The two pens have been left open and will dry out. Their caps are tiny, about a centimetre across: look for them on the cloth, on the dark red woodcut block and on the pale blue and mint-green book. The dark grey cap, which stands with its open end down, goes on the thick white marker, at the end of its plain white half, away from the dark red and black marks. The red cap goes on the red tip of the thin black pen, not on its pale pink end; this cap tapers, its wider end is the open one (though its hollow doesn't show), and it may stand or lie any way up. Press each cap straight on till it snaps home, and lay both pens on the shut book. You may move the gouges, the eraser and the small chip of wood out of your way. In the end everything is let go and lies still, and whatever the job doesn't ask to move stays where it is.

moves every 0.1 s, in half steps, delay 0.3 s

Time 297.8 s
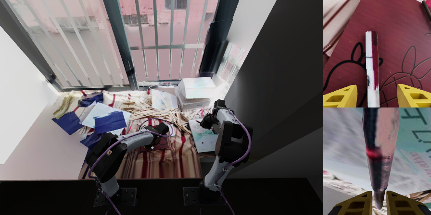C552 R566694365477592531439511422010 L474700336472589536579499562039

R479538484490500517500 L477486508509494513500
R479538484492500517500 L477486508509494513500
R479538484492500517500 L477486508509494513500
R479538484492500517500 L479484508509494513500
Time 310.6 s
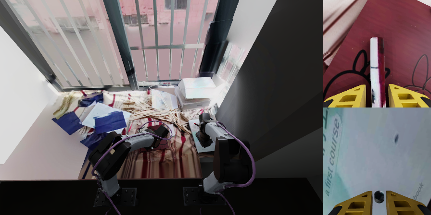C552 R563700333516598506535500406009 L471704338467585541578500563015

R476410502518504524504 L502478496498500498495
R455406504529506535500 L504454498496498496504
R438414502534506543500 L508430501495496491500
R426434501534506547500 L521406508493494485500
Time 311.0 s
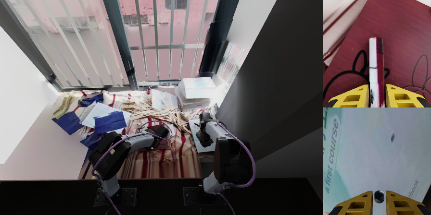C552 R563696332514599507534502406009 L471704338467585541578500563014

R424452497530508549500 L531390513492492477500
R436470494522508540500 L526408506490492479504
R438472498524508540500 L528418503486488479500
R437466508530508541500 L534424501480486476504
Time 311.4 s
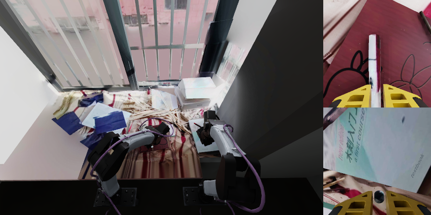C552 R556686332498598522530521407009 L475695340471587539578498563007

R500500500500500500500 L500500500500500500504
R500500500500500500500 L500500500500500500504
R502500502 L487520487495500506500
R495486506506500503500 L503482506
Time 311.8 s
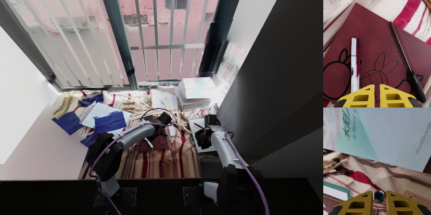C552 R550686329487595527523530407009 L481684345479590538576490564000

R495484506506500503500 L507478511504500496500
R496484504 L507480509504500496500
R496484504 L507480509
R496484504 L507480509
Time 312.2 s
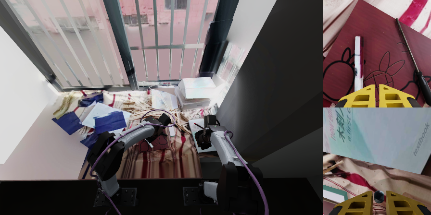C552 R551688329489596524524526406009 L478689342476591534576496564000

R496484504 L505486507
R496484504 L502496502502500500500
R495484506506500503500 L500500500500500500500
R495484506506500503500
R497486506506500503500
R497488506
R495488506
R495488506
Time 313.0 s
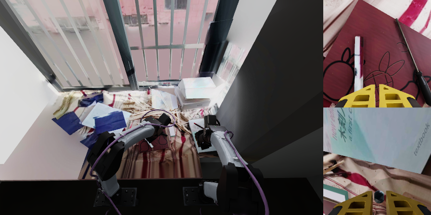C552 R551687329489596525524527407009 L478689342476591534576496564000

R495488506
R495488506
R495490506
R495488506
R495490506
R495492506
R495492506
R495492506
R495492506
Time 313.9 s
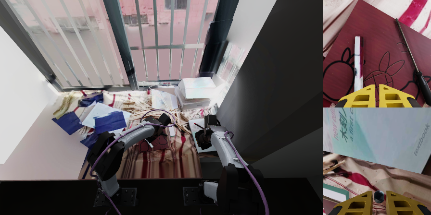C552 R551687329489596526524528407009 L478689342476591534576496564000

R495492506
R498492504
R498492504
R497492506
R497494506
R497494506
R498494504
R498494504
R498494504
R497494506
R497494506
R497494506
R498496504 L492512497502500502538
R498496504 L482526494504500504538
R498496504 L471542489505500511522
R498496502 L468544493509502513500
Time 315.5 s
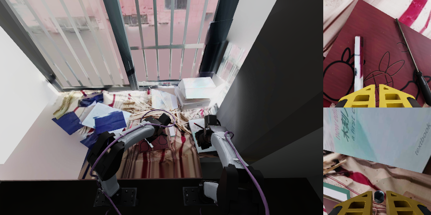C552 R551687330489596526524528407009 L478689342476591534576496564008

R500496502 L480526504513502509500
R498496502 L485522509513502507500
R500498502 L487520511516500505500
R500498504 L487520509514500505500
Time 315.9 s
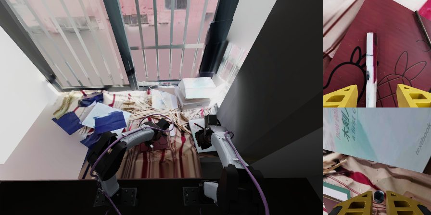C552 R551686330489596526524528407009 L474697338470590533577502564038

R500498504 L489520507510500505500
R500496502 L495516510510500505500
L495518508508500505500
L494516503506500505500
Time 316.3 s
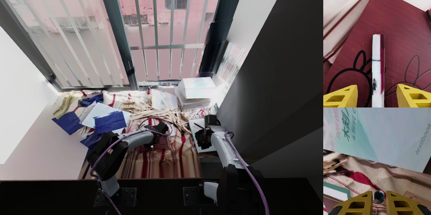C552 R551686330488596526524528407009 L472700338469588537577501564038

L494518501
L496518504
L496514504
L496514502
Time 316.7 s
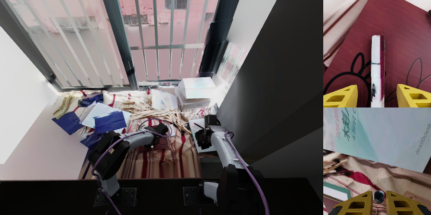C552 R551686330488596526524529407009 L471702339469587539577499564038

L496512502
L496512502
L496512500
L496512498
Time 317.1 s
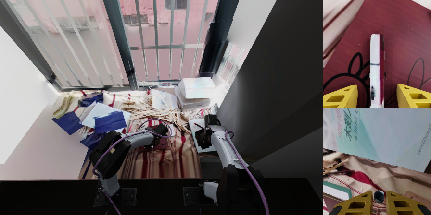C552 R551686330488596527524529407009 L472704339469586540577499564038

L494512497
L494512497
L496512498
L496512498
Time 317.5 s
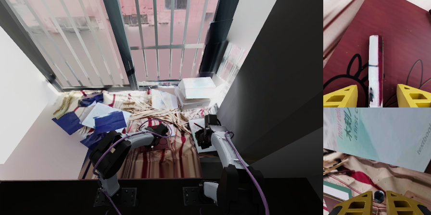C552 R551686330488596527524529407009 L472704340469586540577498564038

L494512497
L496512498
L496512498
L494512497
L496512498
L496512498
L496512498
L496512498
L496512498
L496512496
L496510496
L496510496
L496512496
L496512496498500502493
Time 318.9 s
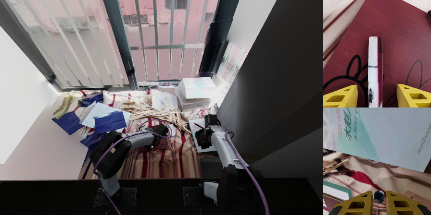C552 R551686330488596527524529407009 L472704340468585541577498564038

L496512496498500502493
L497512494496500502486
L499510494496500500486
L501510494496500498486
L501512494496500498488
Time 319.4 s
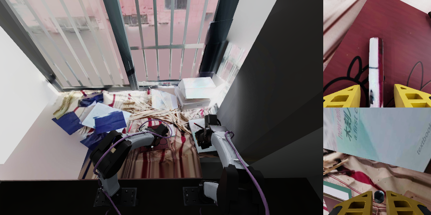C552 R551686330488596527524529407009 L471704340467585542577499563027

L503512494496500498490
L503510494494500495491
L503498494494500495495
L503486494494500495495
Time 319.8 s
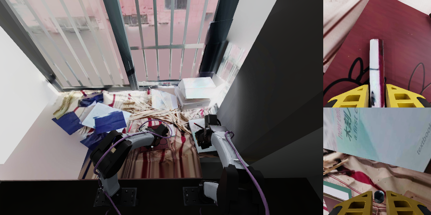C552 R551686330488596527524529407009 L471704340466584542577500563014

L505468492494500495495
L507448495
L507448495
L508450499
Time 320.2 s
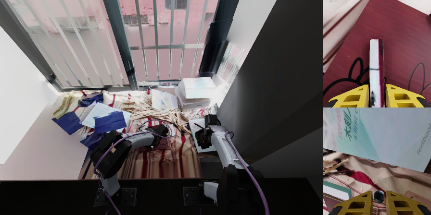C552 R551686330488596527524529407009 L471704340466584542577500563014

L506456499503500494490
L506460501503500494490
L508460503503500492490
L508460505503500492490
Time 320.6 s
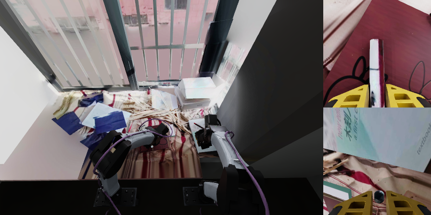C552 R551686330488596527524529407009 L470702339465585539577503563014

L508460505505500492490
L508460505505500492490
L510460505505500492490
L508460505505500492490
L508460505505500492490
L508460505505500492490
L508460505505500492490
L508460505505500492490
L508464505503500492490
L508478505
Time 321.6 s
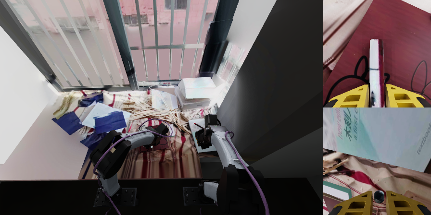C552 R551686330488596527524529407009 L470702339465585539577503563014

L502494498
L500504496
L500504496
L500504498
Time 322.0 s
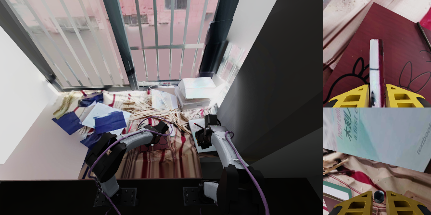C552 R551686330488596527524529407009 L472697340468585541577499563014

hold
hold
hold
hold
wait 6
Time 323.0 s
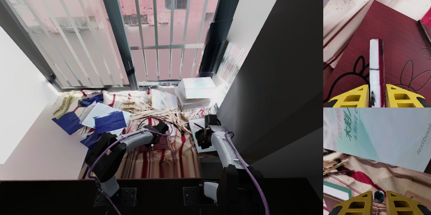C552 R551686330488596527524529407009 L472697339468586540578499563014

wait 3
R478492498507502509500 L512490503496496498490
R456484496512502519500 L524478506491494493490
R434478492521504530500 L539464512483490484490
R419484485522502540500 L544466506474484482490
R413492484524502546500 L544476498466480479490
R414490492526504549500 L541486494460478478490
R414486500530504549500 L543500490458478478490
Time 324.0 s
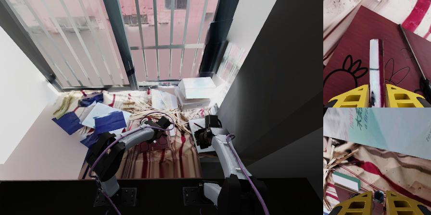C552 R545681329480591537518540410009 L479689344475589538577495563014

R413482504531504551500 L547510488456476478490
R413480508531504551500 L550520484459478482490
R419478511530504547500 L544526480463480485490
R434480514525502538500 L528528476471484491490
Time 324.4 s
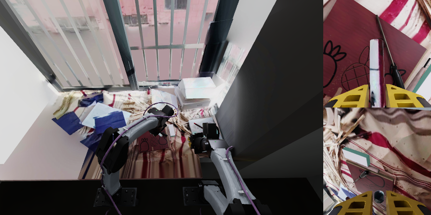C552 R534678326462579549506555416009 L488683348485596524572494570014

R446482517523502532500 L521526472476486494490
R452488520520504528500 L518524474480488496490
R454492516518502524500 L518522478484490497490
R463492515514502517500 L516524481486490499490
